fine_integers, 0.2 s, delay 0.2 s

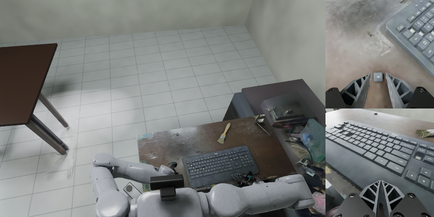R 214 -424 22, 61 50 -61, 63 -78 0, 0. L 261 -52 37, 35 -24 -91, -57 -82 0, 26. Camera -94 11 1266, 57 -3 -82, -8 -100 -3
21368,-42383,2155,-24373,-8621,-11905,0,26098,-5228,3692,28174,-8763,6251,2641

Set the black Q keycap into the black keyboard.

21367,-42383,2156,-24372,-8622,-11905,0,26170,-5224,2192,28236,-8629,6301,2712
